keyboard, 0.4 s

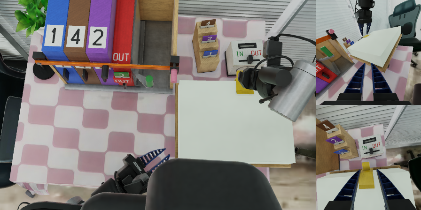R 269 951 326, -7 90 44, 98 14 -12, 49. L 16 982 106, 75 19 64, 58 27 -76, 18. Camera 1106, 0 97 25, 100 0 0

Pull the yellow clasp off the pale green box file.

R> a3 f3 w4 k5 q2 l3 x2 L> d19 f8 s49 k7 e8 l17 x18
